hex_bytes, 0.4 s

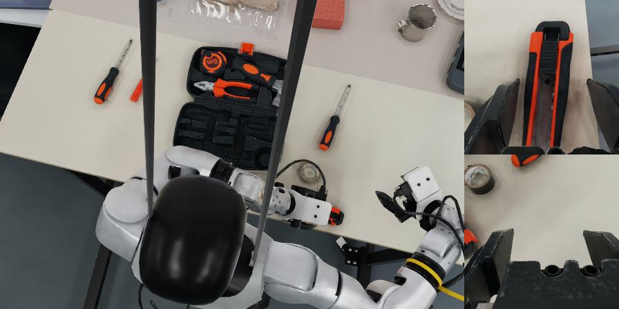R 332 906 199, -38 71 60, 85 2 52, 62. L 183 970 154, 70 71 -4, -24 18 -95, 52. Camera 991, 0 96 28, 100 0 0

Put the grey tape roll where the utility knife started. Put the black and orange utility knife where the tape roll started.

7C15EE7F69927F968D3E48A16826577D078573E30C
